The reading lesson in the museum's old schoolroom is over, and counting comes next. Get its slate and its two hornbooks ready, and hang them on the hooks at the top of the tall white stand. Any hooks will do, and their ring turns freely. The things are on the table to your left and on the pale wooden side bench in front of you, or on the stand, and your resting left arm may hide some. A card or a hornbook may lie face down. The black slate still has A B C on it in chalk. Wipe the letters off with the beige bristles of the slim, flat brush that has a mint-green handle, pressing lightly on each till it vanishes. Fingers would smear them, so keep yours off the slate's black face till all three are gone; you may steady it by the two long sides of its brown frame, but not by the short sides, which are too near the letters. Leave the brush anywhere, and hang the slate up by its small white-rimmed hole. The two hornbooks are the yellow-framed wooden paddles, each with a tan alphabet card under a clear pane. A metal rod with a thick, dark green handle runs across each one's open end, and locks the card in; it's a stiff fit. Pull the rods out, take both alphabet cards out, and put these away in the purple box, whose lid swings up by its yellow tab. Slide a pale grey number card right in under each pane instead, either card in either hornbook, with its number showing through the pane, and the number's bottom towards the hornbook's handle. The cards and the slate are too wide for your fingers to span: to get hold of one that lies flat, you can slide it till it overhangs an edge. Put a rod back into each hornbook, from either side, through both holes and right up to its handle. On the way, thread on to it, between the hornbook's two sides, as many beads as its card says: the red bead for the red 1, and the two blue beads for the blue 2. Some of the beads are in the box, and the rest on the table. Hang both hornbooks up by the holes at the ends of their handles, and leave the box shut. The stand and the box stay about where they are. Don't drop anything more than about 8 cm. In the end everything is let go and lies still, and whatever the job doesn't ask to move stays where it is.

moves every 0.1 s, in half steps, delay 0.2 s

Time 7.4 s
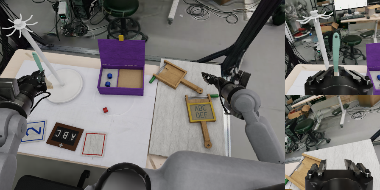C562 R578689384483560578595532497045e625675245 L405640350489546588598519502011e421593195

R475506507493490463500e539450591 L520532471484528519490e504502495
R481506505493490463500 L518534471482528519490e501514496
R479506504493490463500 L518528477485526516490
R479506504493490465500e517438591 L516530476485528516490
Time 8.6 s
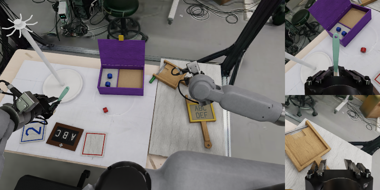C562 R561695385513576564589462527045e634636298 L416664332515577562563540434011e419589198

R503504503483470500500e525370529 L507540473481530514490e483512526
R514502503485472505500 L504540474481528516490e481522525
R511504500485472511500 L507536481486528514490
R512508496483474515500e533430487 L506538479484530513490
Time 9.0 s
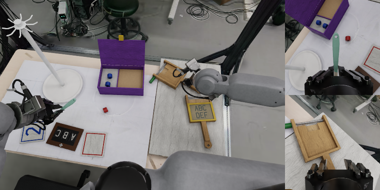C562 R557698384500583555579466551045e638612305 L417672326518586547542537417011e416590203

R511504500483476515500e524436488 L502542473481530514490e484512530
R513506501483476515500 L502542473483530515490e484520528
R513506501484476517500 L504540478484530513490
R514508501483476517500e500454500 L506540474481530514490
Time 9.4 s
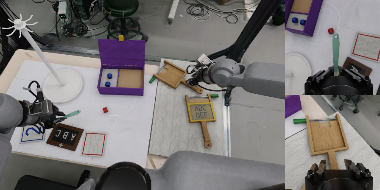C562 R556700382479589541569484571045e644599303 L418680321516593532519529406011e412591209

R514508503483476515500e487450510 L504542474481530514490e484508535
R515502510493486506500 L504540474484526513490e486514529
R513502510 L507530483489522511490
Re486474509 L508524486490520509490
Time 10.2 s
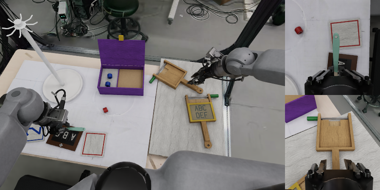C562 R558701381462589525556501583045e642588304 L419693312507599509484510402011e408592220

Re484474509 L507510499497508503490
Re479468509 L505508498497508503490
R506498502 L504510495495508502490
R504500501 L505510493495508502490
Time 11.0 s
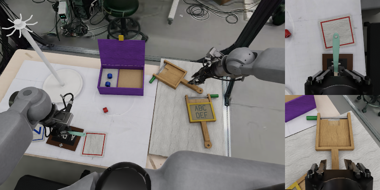C562 R558702382462589525556501583045e639583306 L419697310502600502473503404011e406592224

hold
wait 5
L505524498
L509550495
L508546490
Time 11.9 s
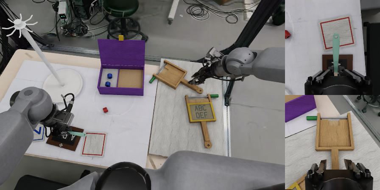C562 R558701382462589525556501583045e638582306 L419698310502600502473503404011e406592224

L504528491e499514502
L509512495e500516494
L517506496
L527502491
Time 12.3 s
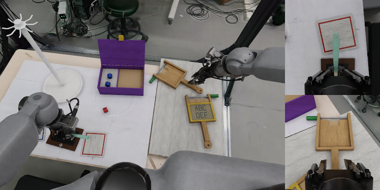C562 R558701382462589525556501583045e638582306 L421705309502600502473502404011e405593226

L536500491
L539500490
L537502489
L535502488
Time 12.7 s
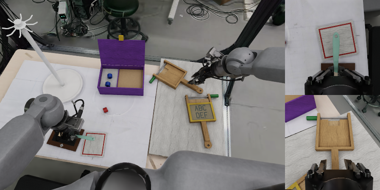C562 R558701382462589525556501583045e638582306 L426705308502600502473502404011e405594226

L537502489
L537502489
L536502491
L536502491
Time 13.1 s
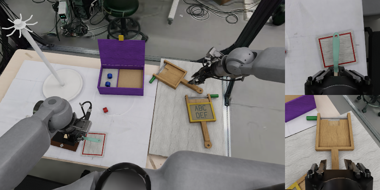C562 R558701382462589525556501583045e638582306 L433706306502600502473502404011e405594226

L539502490e499508502
L537502489e499508502
L535502493
L523498496
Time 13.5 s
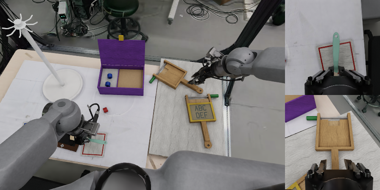C562 R558701382462589525556501583045e638582306 L440706304502600502473502404011e405594227

L516492498
L511464500
L510438502
L508456507
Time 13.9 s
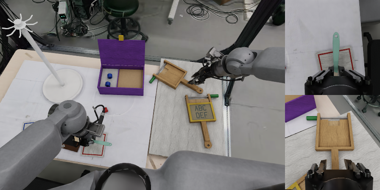C562 R558701382462589525556501583045e638582306 L444704302502600501473501404011e405595227

L505486509
L503498503
hold
hold
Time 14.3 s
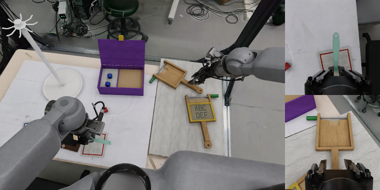C562 R558701382462589525556501583045e638582306 L445698302502600502473502404011e406595225

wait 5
L516496526503516503490
L532492549504530506490
L526492538503522503490
R490528509504500506500 L523494535503520503490
R478554517506500511500e488544514 L528494543504528506490
R483556506503500508500e488544513 L525494540504524506490
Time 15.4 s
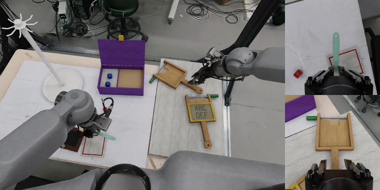C562 R557702383461588526556500583045e638583306 L451697309500600504459503409011e404595235

R489538506 L529498540503524508490
R489528511 L537500547505532509490
R491516507500500500460 L548506547508538507490
R497506501500500500460 L549512539510536508490
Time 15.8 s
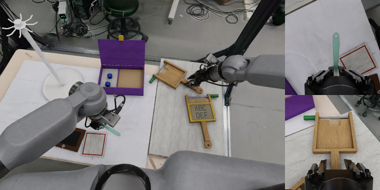C562 R554711385457586528556501583045e636589309 L458696318496600507442504419011e403595249

R499500502502500501467 L554520526509536510490
R500500500500500500479 L556526520509536510490
R501500498500500500479 L559530513510534508490
R501500498500500500479 L561534509510534508490
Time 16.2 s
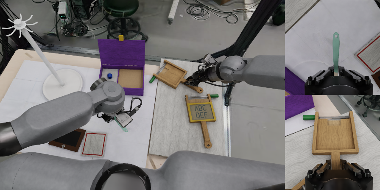C562 R553712385457586528555500583022e635591309 L469697327493598517422505438011e404594266

L562536506510536508490
L559536504510534508490
L536524497504520506490
L527522496503516503490e527494552
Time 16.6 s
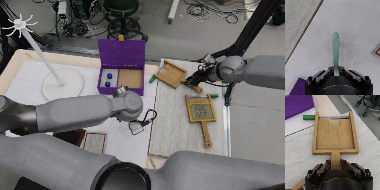C562 R553712385457586528555500583022e635591309 L482703331492596528409505459011e409595283

L528522505507516505490e532492556
L525522503506516507490
L518518503505512504490
L505520498501506503490
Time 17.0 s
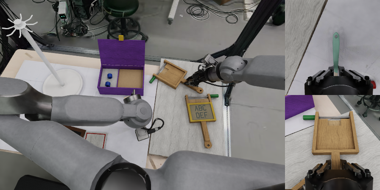C562 R553712385457586528555500583022e635591309 L489707332493594533404503472011e415595294

L501522498
L498520499e513496520
L498518499499502502490e514494519
L497516503
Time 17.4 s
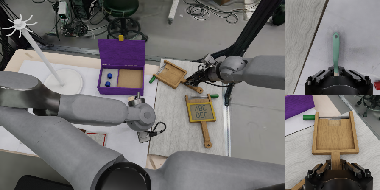C562 R553712385457586528555500583022e635591309 L491710332494593535403503476011e418596299

L497514503
L498516499
L498514499502502501490
L496508499
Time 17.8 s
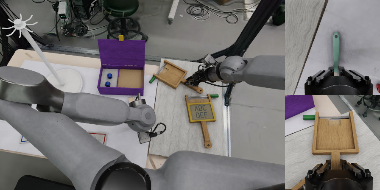C562 R553712385457586528555500583022e635591309 L492713332494593535403502477011e420596302

L495506496e504494506
L496504499e506494507
hold
hold
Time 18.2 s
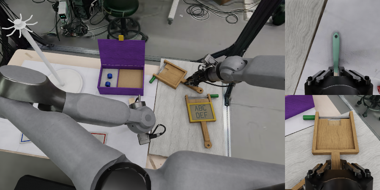C562 R553712385457586528555500583022e635591309 L492714332494593536403502478011e420596302

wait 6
L488474497496494499490
L479446494494488498490
L464442494493476495490
L451456489488470491490
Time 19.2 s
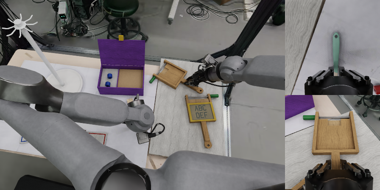C562 R553712385457586528555500583022e635591309 L489711331493594533403501474011e418594300

L467476497494480493490
L466476499496480494490
L451470489488472493490
L462476498493478495490
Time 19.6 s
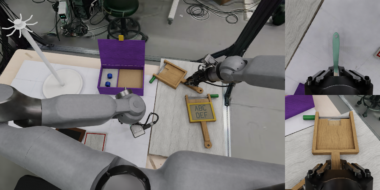C562 R553712385457586528555500583022e635591309 L481704329492596525409503458011e410592286

L461476501498478495490
L446474485490470492490
L459480494494478493490
L458484498498480495490
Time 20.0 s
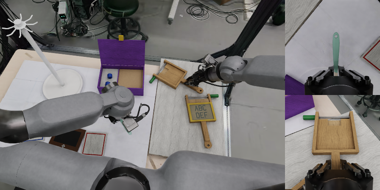C562 R553712385457586528555500583022e635591309 L471700326492598516418503442011e406592272

L445484482491472494490
L453486488495476496490
L452488490498478495490
L443492475494474493490
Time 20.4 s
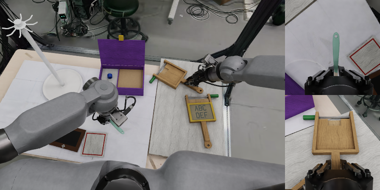C562 R553712385457586528555500583022e635591309 L461697323494599510430503429011e403595257

L445494480496476494490
L448496479498478495490
L440500472498474495490
L438502471498474495490
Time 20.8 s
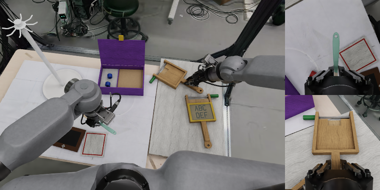C562 R553712385457586528555500583022e635591309 L451696318497600506443503418011e403599243

L439502469497474497490
L438504467497474497490e512486442
L436506466498474495490e513478447
L431516474497480497490
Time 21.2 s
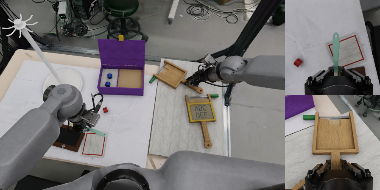C562 R553712385457586528555500583022e635591309 L439696312500600504459503409011e405602229

L430524487496484499490
L443522492498488499490
L468526494e499480504
L485532494e494476515
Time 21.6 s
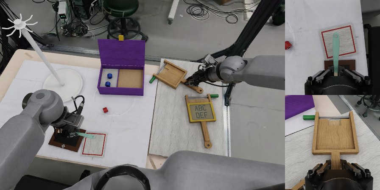C562 R553712385457586528555500583022e635591309 L426700309502600502471503404011e407599223

L494528493
L499524493
L504514495
L505506493
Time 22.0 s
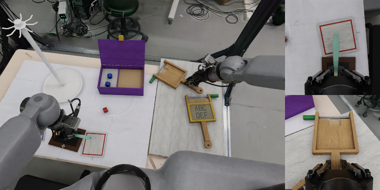C562 R553712385457586528555500583022e635591309 L423705309503600503473503404011e406597224

L507504494
L509502493
L512502492
L512502492
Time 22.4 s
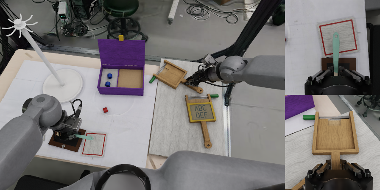C562 R553712385457586528555500583022e635591309 L424706309502600503474503404011e406597225

L512502492e498488506
L512502492e498488506
L514478493
L517454496498504499490
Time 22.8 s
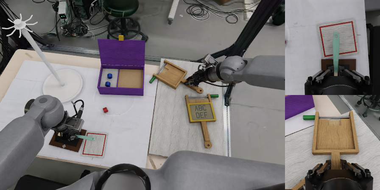C562 R553712385457586528555500583022e635591309 L425706308502600503474503404011e406596225

L535454516503512503490
L554466532505522504490
L543482522504518501490
L540488523503516503490
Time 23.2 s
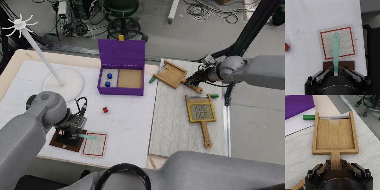C562 R553712385457586528555500583022e635591309 L431700309501600502468502405011e406595225

L553490530502522505490e488490556
L568488536504528506490
L565492532504528506490
L567494531504530506490
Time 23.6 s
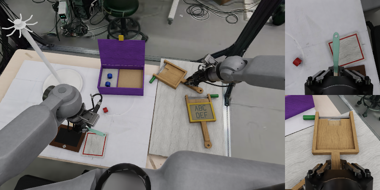C562 R553712385457586528555500583022e635591309 L441697315499600504455503411011e404595235

L560496528504526506490
L562500523504528506490
L565506522506532507490
L554506515504526506490
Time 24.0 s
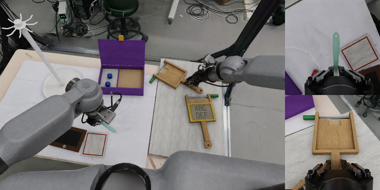C562 R553712385457586528555500583022e635591309 L454696322496600508439504421011e402594249

L553512513506524507490
L560518517508530507490
L550514505505524504490
L545518505507524505490
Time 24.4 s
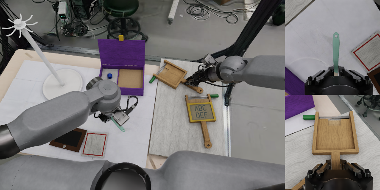C562 R553712385457586528555500583022e635591309 L465698327492599515425504434011e404594263

L556526510510532508490
L543520500505522504490
L544522498507522505490
L550528509512528507490e533496580
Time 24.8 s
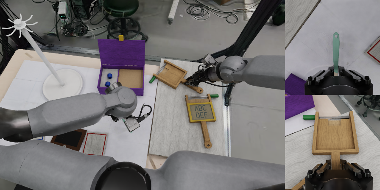C562 R553712385457586528555500583022e635591309 L476701329492597522414504450011e407595277

L545524496505524504490e529490563
L528516500504518506490
L532518506507518505490
L532520502505518504490
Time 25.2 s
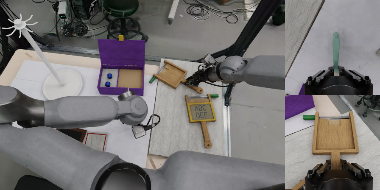C562 R553712385457586528555500583022e635591309 L484705331492595530407503464011e412595289

L522516500503514503490
L513518501503508503490e520496532
L505520498e519494527
L502516501
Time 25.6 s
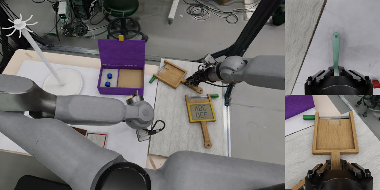C562 R553712385457586528555500583022e635591309 L490709332493594534403502475011e416596297

L501514503
L502514501500502500490
L501514496
L501514498502504501490
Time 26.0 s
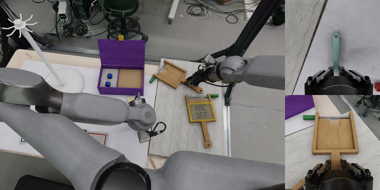C562 R553712385457586528555500583022e635591309 L491712332493593535403502476011e419596301

L503512499e511494515
L500508496e510492513
hold
hold
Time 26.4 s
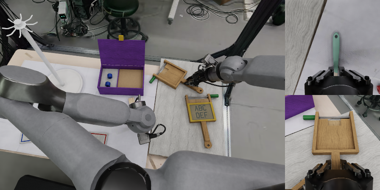C562 R553712385457586528555500583022e635591309 L491714332493593536403502477011e420596303

hold
R504488500500498500490 L498500499500500500514
R509474499500494500490 L498500499500500500514
R516476502500488500490 L508470501498500499511
R522488504500482500490 L516442502
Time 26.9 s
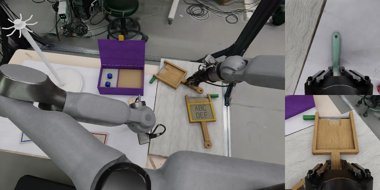C562 R554711384457586527554501584022e635590309 L491714332493593536403502478017e421595303

R528498505500482500490 L529424507
R520496508503492499490 L520452504
R521496506502488501490 L529470525500508500513
R525496501500478500490 L537474543496512500513
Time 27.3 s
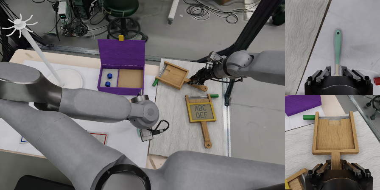C562 R557709384454586522545501590022e636588308 L494705332493594535403501477023e420592302

R538498507501480498490 L546466564498514499509
R529496509502484501490e505508498 L545478565496514499500
R521498506502486501490e505510498 L546488568496514499500
R518500503500488500490 L541492570496514499500
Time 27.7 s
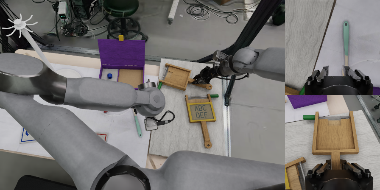C562 R562709383451586515532501595022e636588308 L501700339496595531401500486036e424589306

R510500502500494500490 L527494545498508499500
R505504504500498500490 L525494545498508499500e529486525
R502510501500496500490 L537496552494514500500e537484532
R504512500 L539494569496514500500
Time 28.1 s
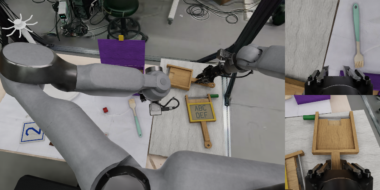C562 R565709384450586512525501597022e636589308 L508699350499596528400501495036e430587313

R503508499 L524496546498508499500
L526494543498508499500
L536496549494512500500
L544494567496514500500
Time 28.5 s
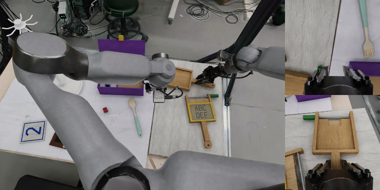C562 R566710384450586512524501597022e636590309 L514699359501597524400500503036e437585318

L525496545498508499500
L527498541496508499500
L536500549494512500500
L543496560496512500500
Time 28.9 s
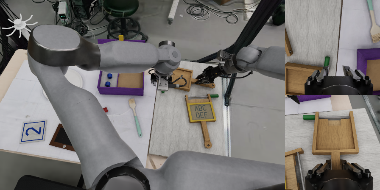C562 R566710384450586512524501597022e636590309 L521698369503598520401500512036e444584323

L527498541496508499500
L522498532496506499500
L520500530496506500500
L525498529498506499500
